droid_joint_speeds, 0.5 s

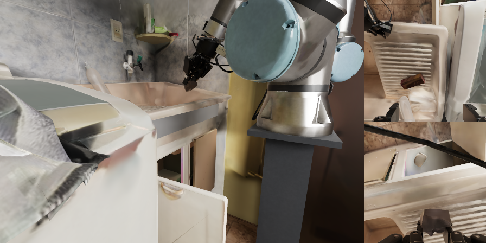R joints 126 -90 139 -167 -109 44, 344 99 668, 54 -1 -84, 18 98 11, 29. L joints 72 -126 112 -102 -82 -17, 374 270 964, 45 0 -89, -1 100 0, 88. Camera -3 688 660, 53 -82 -20, -84 -54 0

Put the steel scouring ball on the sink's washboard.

[0.00, 0.17, -0.14, 0.03, -0.15, 0.14, 1.00, 0.00, 0.00, 0.00, 0.00, 0.00, 0.00, 0.00]
